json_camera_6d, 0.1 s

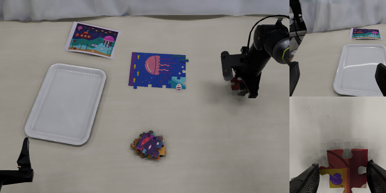R 296 -40 836, 0 46 89, 3 -89 46, 56. L -311 102 577, -6 -75 66, 98 6 16, 100. Camera 754, 0 -47 -88
{"right": {"position": [0.296, -0.040, 0.836], "rotation": [-0.999, -0.030, 0.013, 0.033, -0.888, 0.459], "gripper": 0.056}, "left": {"position": [-0.311, 0.102, 0.577], "rotation": [0.165, -0.657, -0.735, 0.984, 0.064, 0.164], "gripper": 0.100}}

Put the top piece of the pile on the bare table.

{"right": {"position": [0.298, -0.034, 0.854], "rotation": [-1.000, -0.016, 0.013, 0.020, -0.895, 0.446], "gripper": 0.051}, "left": {"position": [-0.311, 0.102, 0.577], "rotation": [0.165, -0.657, -0.736, 0.984, 0.064, 0.164], "gripper": 0.100}}
